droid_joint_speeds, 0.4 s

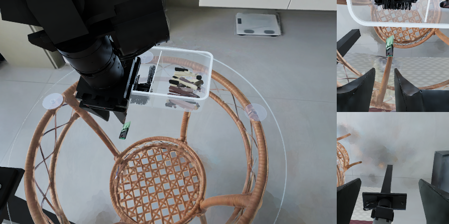R joints -10 85 111 -88 -5 -9, 271 -439 309, 48 1 -88, 1 -100 -1, 87. L joints -68 100 72 -57 -15 -60, 133 113 71, 28 1 -96, -11 -99 -4, 28. Camera -97 -22 425, 56 9 -82, 9 -99 -4

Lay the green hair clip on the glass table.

[0.00, 0.00, 0.00, 0.00, 0.00, 0.00, 0.00, -0.01, -0.06, 0.32, -0.49, 0.00, -0.01, 0.68]
